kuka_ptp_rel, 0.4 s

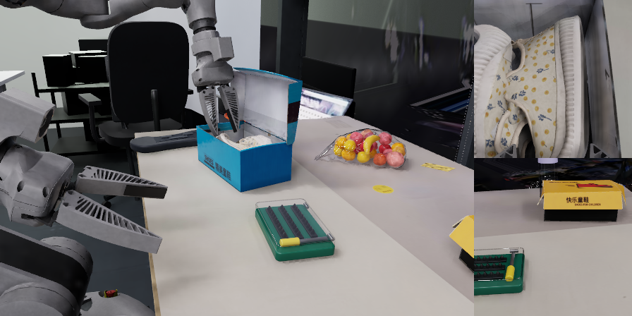R joints -128 4 8 -162 6 -16 5, 335 -266 125, 93 -2 -38, -3 -100 -1, 119. L joints 4 71 42 -122 -24 61 -65, 480 197 101, 15 -40 -90, -94 -34 0, 47. Camera 372 -697 358, 14 93 -35, 99 -15 0

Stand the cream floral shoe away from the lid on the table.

L: PTP_REL {A1 -0.83, A2 -0.24, A3 4.05, A4 0.99, A5 -2.25, A6 -1.73, A7 4.39}
L: GRIP(47.5)
